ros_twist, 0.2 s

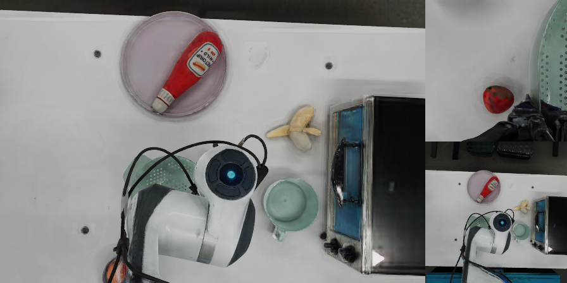R 472 6 117, -7 5 -100, -81 58 9, 3. Camera 509 28 1066, 4 -3 -100, 2 -100 3

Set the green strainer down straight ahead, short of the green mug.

twist: {linear: {x: -0.058, y: -0.088, z: -0.035}, angular: {x: 0.00, y: 0.02, z: 0.04}}
gripper: {position: 0.000}
